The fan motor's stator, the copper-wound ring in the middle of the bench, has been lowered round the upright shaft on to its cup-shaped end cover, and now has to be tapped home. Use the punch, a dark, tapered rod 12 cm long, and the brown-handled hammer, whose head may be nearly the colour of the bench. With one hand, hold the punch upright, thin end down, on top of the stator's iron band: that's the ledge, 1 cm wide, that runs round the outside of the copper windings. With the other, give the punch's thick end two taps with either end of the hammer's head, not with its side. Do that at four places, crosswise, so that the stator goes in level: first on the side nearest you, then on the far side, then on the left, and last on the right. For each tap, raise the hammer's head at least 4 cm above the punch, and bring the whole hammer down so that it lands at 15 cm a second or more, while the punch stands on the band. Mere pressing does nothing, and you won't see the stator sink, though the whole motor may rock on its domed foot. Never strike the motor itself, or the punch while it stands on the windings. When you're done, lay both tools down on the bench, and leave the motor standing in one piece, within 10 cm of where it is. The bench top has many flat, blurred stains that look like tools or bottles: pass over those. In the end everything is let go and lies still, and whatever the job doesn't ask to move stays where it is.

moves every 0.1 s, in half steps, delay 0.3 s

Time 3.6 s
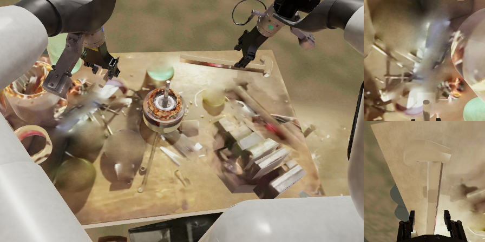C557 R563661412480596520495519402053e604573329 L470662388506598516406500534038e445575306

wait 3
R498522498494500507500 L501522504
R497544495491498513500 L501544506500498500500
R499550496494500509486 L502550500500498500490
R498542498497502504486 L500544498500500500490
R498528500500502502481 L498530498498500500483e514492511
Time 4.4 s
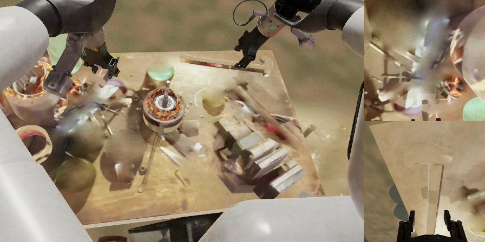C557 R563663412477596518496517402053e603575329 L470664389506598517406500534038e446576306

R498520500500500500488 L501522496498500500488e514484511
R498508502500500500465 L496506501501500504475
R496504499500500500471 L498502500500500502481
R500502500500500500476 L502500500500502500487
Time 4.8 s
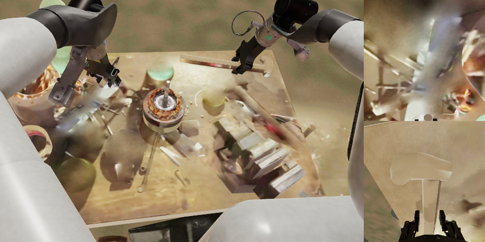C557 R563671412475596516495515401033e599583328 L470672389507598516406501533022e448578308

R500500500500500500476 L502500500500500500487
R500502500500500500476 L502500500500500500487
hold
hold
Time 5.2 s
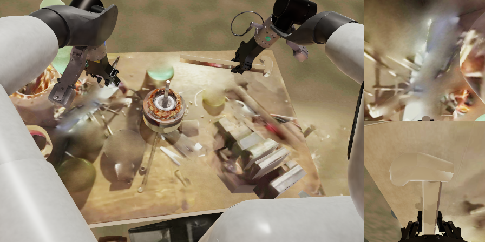C557 R563671412475595516495515401025e598584328 L470672389505598517406499533014e448577308

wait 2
R498482498 L503478496
R498462498 L506456491
R489420492499510506490 L517420479501482494490
R484384491500524512490 L525396466502464490490
R473380484499534524490 L530404463502454482490e452446456
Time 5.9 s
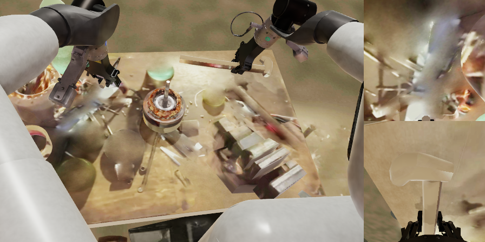C557 R563671411475596515495514401025e600581328 L470671388505599516406499534014e447575307

R469390481500542531490 L528420465503444474490e453446452
R469404473499542536490 L518436463504442470490
R467408473498540540490 L514446462503446466490
R465412470496538542490 L518452461502450462490
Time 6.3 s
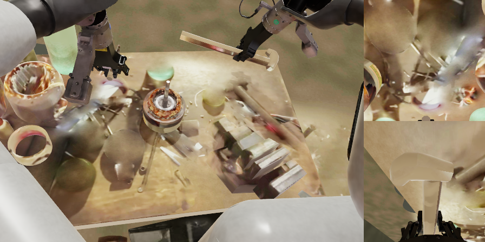C557 R560653408469593519474511404025e615568328 L477654382511598518401510508014e439569300

R462414468494538542490 L522452462500452459490
R460416465491536543490 L528452463497452456490
R459418463489534543490 L528452463495452456490
R461424463487534544490 L528456463492454458490
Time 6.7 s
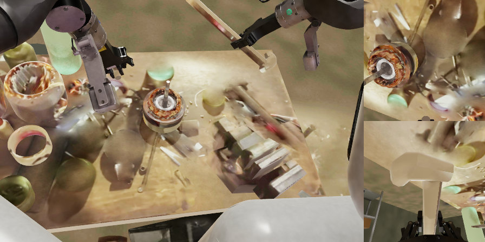C557 R553637402452583529444497417025e632566322 L482644374528592526412535469014e429565288

R459426463487532544490 L528458463491458455490
R459430463486530546490 L530462463489460453490e477524434
R459432463485528546490 L528466463485460452490e481524435
R459438463482526547490 L530472463481462451490
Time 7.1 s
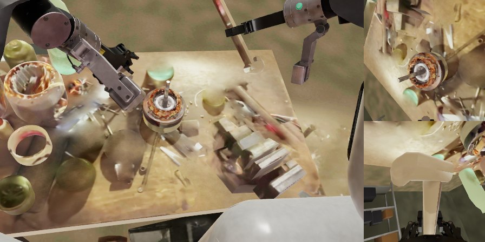C557 R545622394437569536429469436025e643572316 L489635366546582534443556441014e422567274

R459440463482524547490 L530474465479464453490
R459448463480520547490 L529478467477466452490
R459450463478518549490 L529480469477468450490
R460456465477516551490 L526486473475472450490
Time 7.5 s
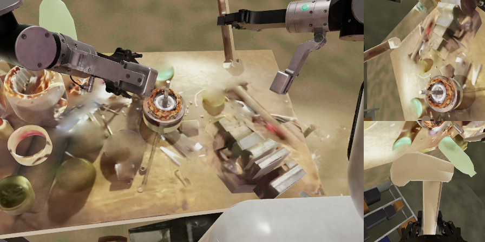C557 R537611387426551543433439458025e649577312 L496628358562567540485561422014e419571262

R460460465477514551490 L524492472472474449490
R462468468476512550490 L525496477470478449490
R462470468476510550490 L525500479468480449490
R457476469480506547490 L526504483475486452490
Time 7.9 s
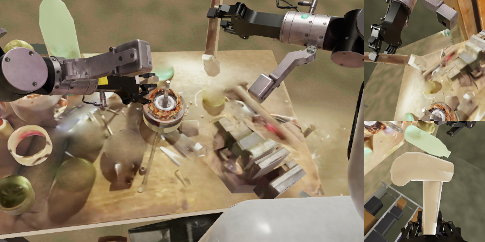C557 R528603380418531547455413479025e651583309 L502623353574549545524544413014e417572255

R455480468485502544490e478560498 L528508485483492454490
R459490473490500527490e475548501 L529518496490498469490
R462498476498500512490 L532526504497500485490
R478490487503500507490 L521514506501500494490
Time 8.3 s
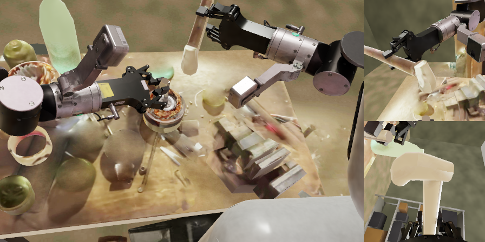C557 R520599374414510550486401496025e650592307 L508621350584528547545514412014e417574254

R491486494 L506508499
R500488500 Le499508496
R500488500
R500486502
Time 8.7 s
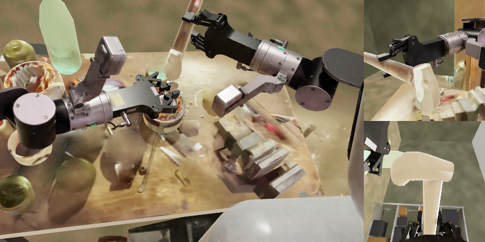C557 R515600370413505550494400500025e646598308 L513625350586520547547507412014e418576259

R500486502 L498496502
R500488502
R500492500
R498494500
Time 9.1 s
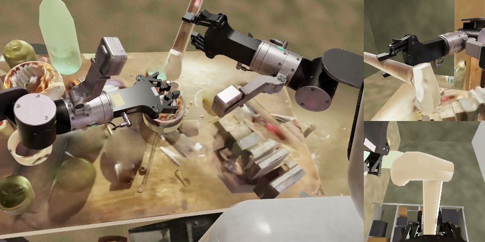C557 R515599370413504550495400500025e646598308 L513625350586520547547508412014e418576259

hold
hold
hold
hold
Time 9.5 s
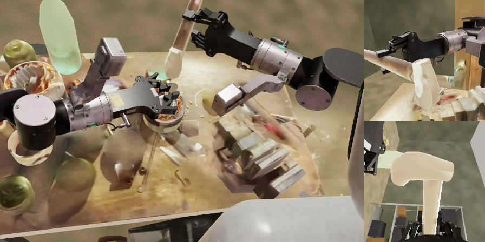C557 R514598370413503550496400499025e646598308 L513625350586520547547507412014e418577259

R505502503498500498490 L497514504
R511504508 L495528505
R509504506 L498534502
R505506505 L502534498
R504506503 L502526498
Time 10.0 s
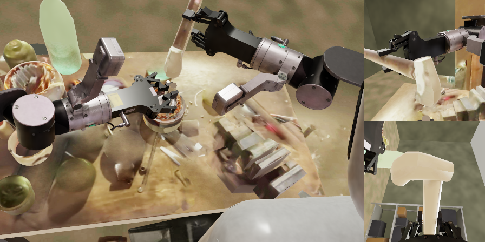C557 R515598370413504550495400499025e646598308 L512626351586519548547508412014e418577259

R502508502 L503522496
R502578502 L502514498
R502646500 L502510498
R501556496493500494490 L503510496
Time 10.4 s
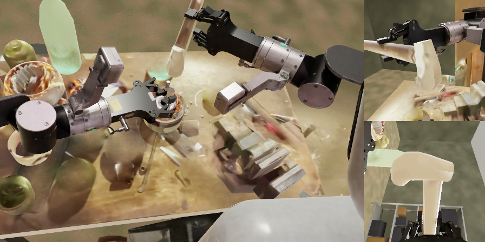C557 R516598371413504550495400499025e647598308 L512630351586519548547508412014e419578261

R501412496495500497490 L501510496
R498388498 L500510498
R500454500 L500510498
R502510500 L501508496
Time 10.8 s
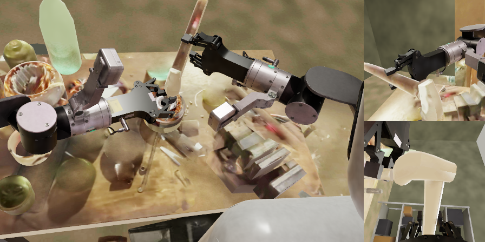C557 R516610371414507550493400501026e646601306 L512631351586519548547508412014e419578262

R502508500 L501508496
R502508500 L500508498
R500506500 L499508496
R500504500 L499508496
